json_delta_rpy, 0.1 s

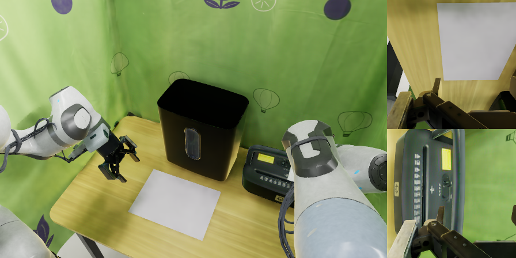R 553 -313 315, 63 30 -72, 74 4 67, 84. L 365 206 189, 2 -52 -86, 100 3 1, 87. Camera -84 -211 1001, 64 27 -72, 39 -92 0

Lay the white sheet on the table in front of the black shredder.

{"right": {"grip": 0.96}, "left": {"position": {"x": -0.3, "y": -0.4, "z": 0.1}}}
